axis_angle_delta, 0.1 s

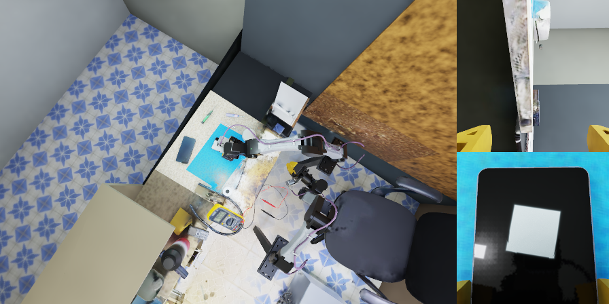R 511 -34 17, 55 8 -83, 17 -99 2, 71. L 171 -145 7, 99 -17 0, 0 -1 100, 55. Camera 389 137 1120, 9 -14 -99, -84 -54 0

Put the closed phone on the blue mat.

right position: 0.1 0.4 0.2; rotation: 0.91 -0.10 0.40 0.8; gripper: 6.0
left gripper: 5.6
